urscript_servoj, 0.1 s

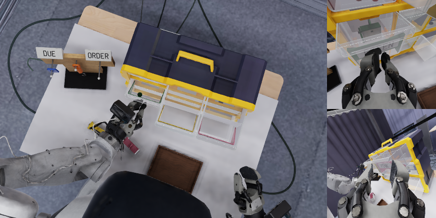R joints -121 -48 80 -98 -56 -43 -51, 272 -213 298, 72 59 36, 69 -55 -47, 37. L joints 79 -52 -24 -92 44 35 26, 372 129 147, 93 -29 -24, -30 -95 0, 0. Camera 204 -8 1376, 14 5 -99, 36 -93 0
servoj([-2.1184, -0.8423, 1.3976, -1.7169, -0.9838, -0.7538, -0.8906]) # right
rq_move(177) # right
servoj([1.3846, -0.9143, -0.4166, -1.6037, 0.7761, 0.6049, 0.4615]) # left
rq_move(255) # left

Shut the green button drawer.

servoj([1.3392, -0.9342, -0.4301, -1.5653, 0.7641, 0.5732, 0.4392]) # left
